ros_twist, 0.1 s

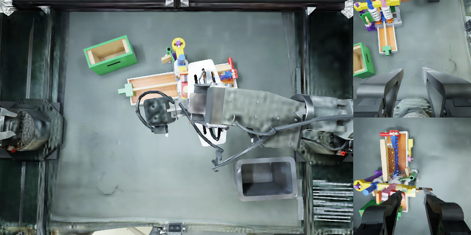R 65 -68 241, 17 -2 -99, -97 -18 -16, 33. L 8 309 319, 0 -69 -73, -100 1 0, 26. Camera -5 -7 717, 7 1 -100, 1 -100 0

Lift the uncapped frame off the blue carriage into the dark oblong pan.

right_twist: {linear: {x: 0.021, y: -0.006, z: 0.001}, angular: {x: 0.14, y: 0.04, z: -0.68}}
right_gripper: {position: 0.032}
left_twist: {linear: {x: 0.000, y: 0.000, z: 0.000}, angular: {x: 0.00, y: 0.00, z: 0.00}}
left_gripper: {position: 0.026}
